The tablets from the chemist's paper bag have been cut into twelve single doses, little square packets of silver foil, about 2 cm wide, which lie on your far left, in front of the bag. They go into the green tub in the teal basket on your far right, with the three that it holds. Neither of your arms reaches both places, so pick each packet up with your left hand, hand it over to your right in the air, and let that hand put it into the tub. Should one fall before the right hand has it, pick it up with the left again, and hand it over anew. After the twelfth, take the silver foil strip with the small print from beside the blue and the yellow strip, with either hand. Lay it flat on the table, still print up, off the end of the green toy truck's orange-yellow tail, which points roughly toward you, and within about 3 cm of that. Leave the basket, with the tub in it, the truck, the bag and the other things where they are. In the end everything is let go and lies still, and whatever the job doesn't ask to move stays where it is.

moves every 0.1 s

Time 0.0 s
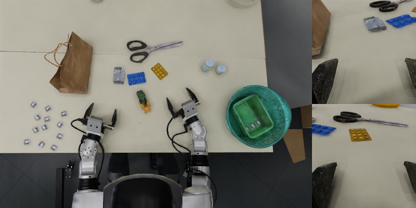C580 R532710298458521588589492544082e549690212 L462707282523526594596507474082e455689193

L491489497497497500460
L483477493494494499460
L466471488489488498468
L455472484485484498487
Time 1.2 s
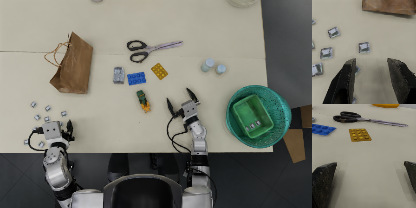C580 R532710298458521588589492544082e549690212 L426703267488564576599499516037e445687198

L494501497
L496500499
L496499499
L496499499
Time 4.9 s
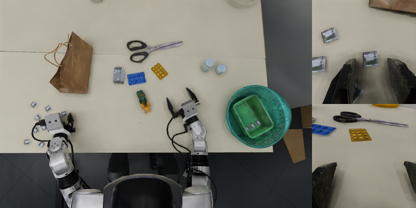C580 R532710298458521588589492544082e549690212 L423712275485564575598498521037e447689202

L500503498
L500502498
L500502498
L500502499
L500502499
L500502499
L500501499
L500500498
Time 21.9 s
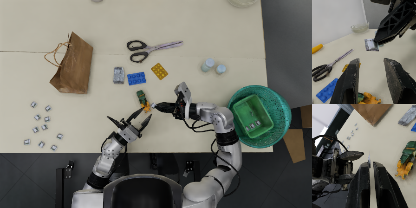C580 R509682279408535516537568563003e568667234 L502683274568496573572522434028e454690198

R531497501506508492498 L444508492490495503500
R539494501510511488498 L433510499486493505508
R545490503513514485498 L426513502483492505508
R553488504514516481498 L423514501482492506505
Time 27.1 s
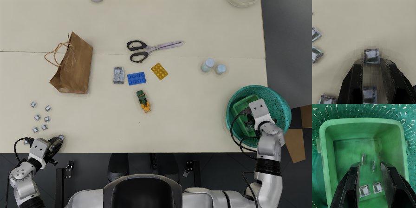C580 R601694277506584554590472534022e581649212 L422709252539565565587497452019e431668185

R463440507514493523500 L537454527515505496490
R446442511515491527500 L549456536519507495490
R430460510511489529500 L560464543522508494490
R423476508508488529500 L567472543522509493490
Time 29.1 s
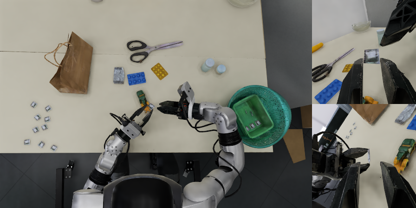C580 R510682279408536515537569562022e568667235 L505683278567496574573522435019e456692202

R485500499 L504492498503501498493
R487499499 L503495499502501499493
R490497499 L502497500501501500493
R491496499
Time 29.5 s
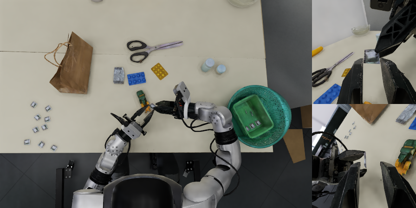C580 R508684279408536515537569562022e566668236 L506682278568493573572523435019e456692203

R494495498500498502479
R496495497500498503479
R497496498500499502490
R498497500
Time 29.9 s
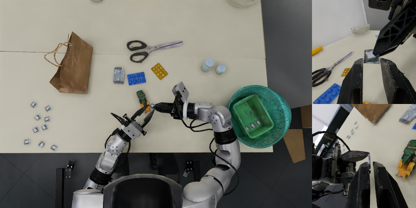C580 R507683279407535513536570562003e566668236 L506682278568494573572523434019e456692203

R498497500
R498497500
R498497500
R498497500
R498497500
R498497500
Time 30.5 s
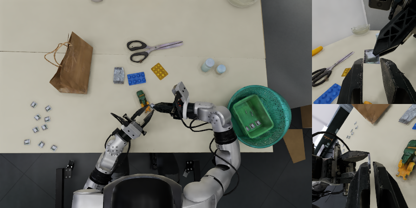C580 R507683279407535514536570562003e566668236 L506682278568494573572523435019e456692203

R499498500
R499498500
R499498500
hold
L500500499500500500514
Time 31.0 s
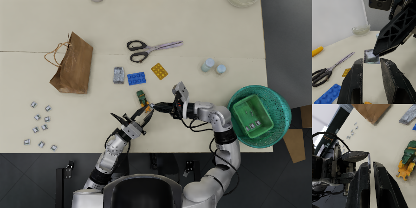C580 R507683279407535514536570562003e566668236 L506682278568493573572523435019e456692203

L499500499500500500510
R508498499501500500498 L485503492499499500506
R516499498501501498498 L472505486498499500500
R528498499504505494498 L451507487493497502500
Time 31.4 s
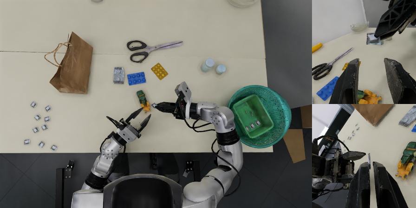C580 R510681279407535515536568563003e568667234 L501684274569497573571522434029e452690198

R535498500506509491498 L438507492490496503500
R545495500510513487498 L426508498486495505507
R551492501513515484498 L420510502485494505507
R560489501515517480498 L416511501484494506500
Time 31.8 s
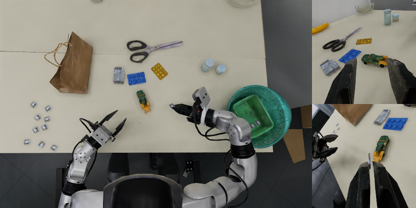C580 R524681279416545530553557563003e575663226 L481687272567511573571518432035e442684193

R565487502516518479498 L414513498484493506500
R572485502516518477498 L413515490483492506500
R577484504516518475498 L414515483484492506500
R582485503513517474498 L419515471484492507500
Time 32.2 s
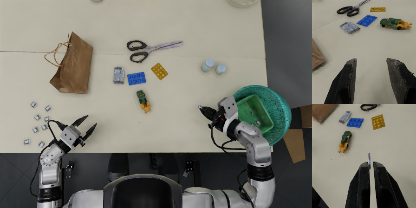C580 R551678278441559555579528555003e580654211 L451695267561535571574507433035e433674189

R585487501511516474498 L422513464485492507500
R589491499508515474498 L427513455485493508500
R591494497505514474498 L429513452486493509500
R590500495501512474498 L436512453487493509500
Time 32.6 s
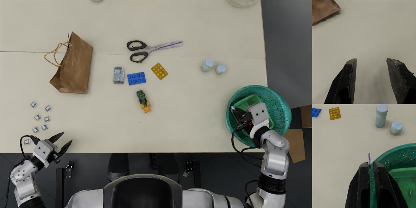C580 R579676277468566568590500543003e581650205 L429702251555552565577500436035e430667184

R590506492497511474498 L440511456488494509500
R577523490493509477498 L450508463490495507500
R564539488490509480498 L456507468492495506500
R542546488490506485498 L471502481496495504500
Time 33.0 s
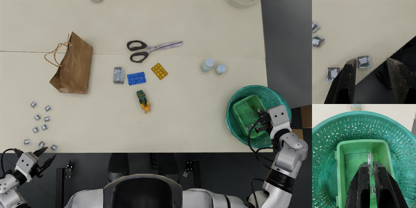C580 R601681276488573567592482535003e581647207 L417706240550562560578497438035e429665185

R529545488490505488498 L482499490499496504500e495490500
R517531489492503493498 L489496496500497503500e496490499
R511517491494502495498 L492496499501497502500
R509507493496502496498 L492496500501496501500
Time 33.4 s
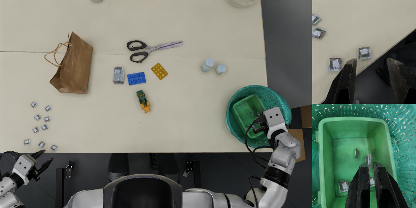C580 R606691274496578563591477534003e581650208 L414706238549564559578497438035e428663185

R507503495497502497498 L491496500501497501500
R507503495498502498498 L492496499
R506502495498502498498 L495498500
R506502495498501498498 L498498501
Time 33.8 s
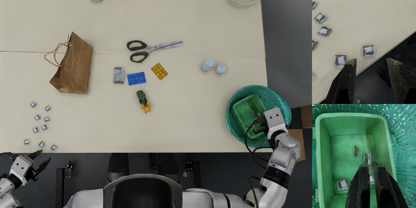C580 R607692273498579562591476534003e581650208 L412705238547564561580498440035e428663185

R503500497
R502499499
hold
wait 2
R502507501498501497498 L503506503
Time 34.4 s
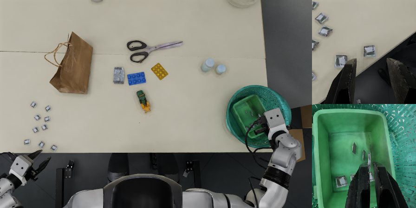C580 R608692273499579561591475534003e581650208 L412705238547564561580499440035e428663185

R503514502496502495498 L506512507
R503521502494502493498 L509517510
R502527500492502493498 L511520508498500500500
R502526498492502493498 L508517506
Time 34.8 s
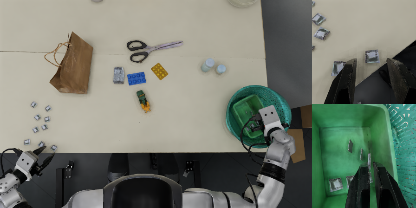C580 R609698274507582557589470533003e581652210 L414709241546564561580499440035e428665187

R501523498493502493498 L506513503
R500517497495502496498 L504509501
R499509498497501499498 L503508499
R499504499498500500520 L503505499500500499476
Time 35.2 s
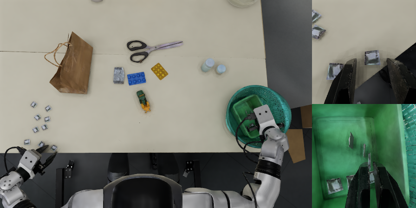C580 R609702274511584552588467533003e580653212 L415712242546565561580499440035e428666187

R499503499499500500520 L502504499500500499476
R500502499499500500515 L502503500500500499486
L502503500499500500493e498497500
L503503500499500500493e499497500
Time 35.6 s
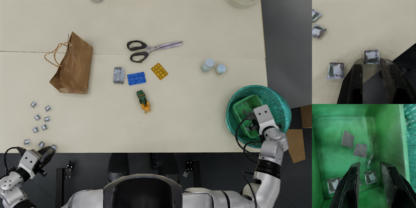C580 R609702273511585552588468534022e580653212 L415712242546564561581500441019e428666188

L503503500499500499493
L503503499
L502503498
L501502498
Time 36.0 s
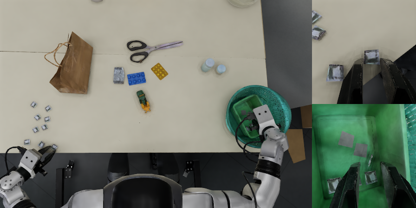C580 R609703273511585551588468534022e580653212 L415712242546564562580499441019e428666188

L501502498
L501502498
L501502498
L501502498
L501502498
L501502498
R498485500502499502500 L501495498
R496469500503499503500 L501488498
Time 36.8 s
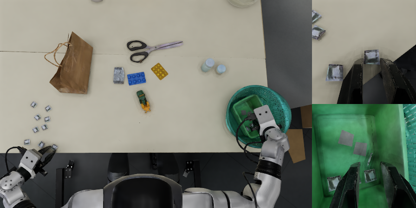C580 R610701272511585551588468534022e581652211 L415712242546565561581498441019e428665187

R488449503508497510500 L510474505502501499490
R479437508513495516500 L518461516506502499490
R458441511515493522500 L533457533513503497504
R441446515515492525500 L543459544517504495500
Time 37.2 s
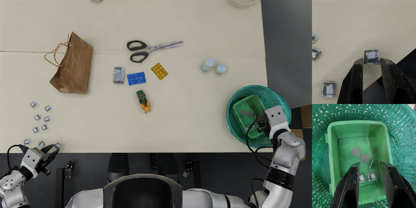C580 R604686273497581558591478535022e581645208 L421704244548562561580497440019e428660182

R425464515512490527500 L551467552520504494490
R420480512508489528500 L555473554519504493490
R417493508502488528500 L561480550518504492504
R417497506498486528500 L564483545517504492500
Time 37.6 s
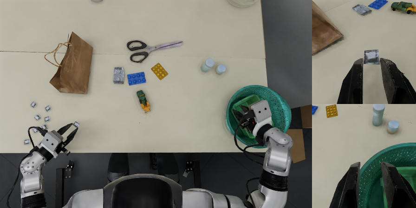C580 R574676279461566565588506547022e581649208 L442693264556540572577506437019e429666187

R419503501493485527500 L569485536517504493490
R421506498490484527500 L572486530517505493490
R425508494487483526500 L577485520517505493504
R428509492485483525500 L579485514518506493500
